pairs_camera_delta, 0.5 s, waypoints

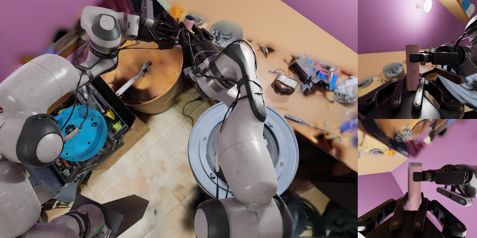R 29 -344 861, -47 -82 31, -82 27 -51, 42. L 7 -310 910, 93 9 35, 10 86 -49, 37. Camera 1283, -9 -23 -97

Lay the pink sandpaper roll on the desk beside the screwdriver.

R: position x=-1 y=-1 z=+0 rotation rx=+0.1 ry=+0.1 rz=+0.4 grip=-42 | L: grip=-37
